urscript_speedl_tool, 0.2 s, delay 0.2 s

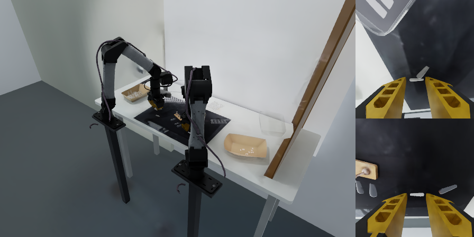R 61 760 950, 0 100 -1, 76 0 -65, 34. L -133 761 1177, -1 100 0, 66 1 -75, 35. Camera 777, 0 58 81, 100 1 0

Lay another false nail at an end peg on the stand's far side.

speedl(in_tool([0.001, 0.000, 0.002, 0.00, 0.00, 0.00]), a=5) # right
rq_move(164) # right
speedl(in_tool([0.002, 0.001, -0.003, 0.00, 0.00, 0.00]), a=5) # left
rq_move(161) # left
